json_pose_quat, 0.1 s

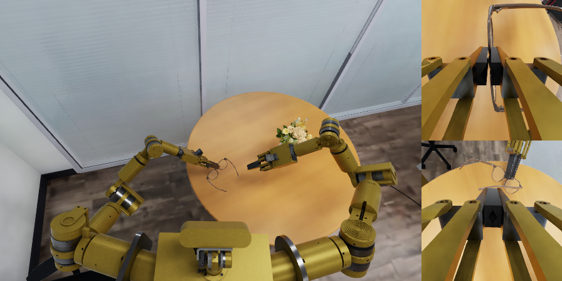R 402 -177 244, 10 63 -77, 96 13 23, 0. L 478 -19 103, 2 -78 -62, -78 -40 48, 4. Camera -145 14 1294, 55 0 -84, 1 -100 1
{"right": {"position": [0.402, -0.177, 0.244], "rotation": [0.169, -0.589, -0.734, -0.293], "gripper": 0.000}, "left": {"position": [0.478, -0.019, 0.103], "rotation": [0.388, 0.815, -0.384, 0.196], "gripper": 0.004}}

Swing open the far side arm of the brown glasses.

{"right": {"position": [0.401, -0.175, 0.242], "rotation": [0.171, -0.587, -0.735, -0.294]}, "left": {"position": [0.492, -0.032, 0.105], "rotation": [0.278, 0.832, -0.446, 0.176], "gripper": 0.000}}
